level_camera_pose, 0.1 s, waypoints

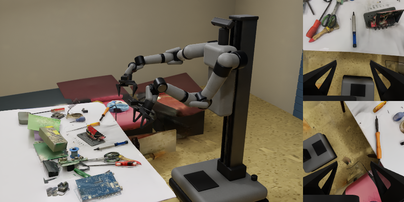R -165 725 2103, -8 85 -52, -99 0 14, 89. L -69 724 1645, -47 85 -24, -44 0 90, 89. Base. Camera 830, 0 34 94, 100 0 0
R459681776492585448401500514089 L483681661453585476456500590089 B500500500

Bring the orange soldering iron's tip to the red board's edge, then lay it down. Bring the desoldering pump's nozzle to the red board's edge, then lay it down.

R459681776491585448401499515089 L483681661451584476456500590089 B520498502
